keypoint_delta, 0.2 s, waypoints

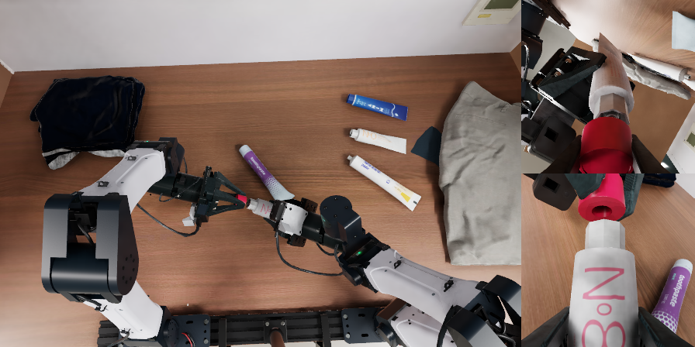R 21 696 177, -80 43 42, 33 -27 90, 37. L -52 660 195, 94 30 -15, -1 46 89, 29. Camera 796, -1 93 36, 100 1 0

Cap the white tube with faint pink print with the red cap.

R500500500506495517494505482 L503501499500495493501505514
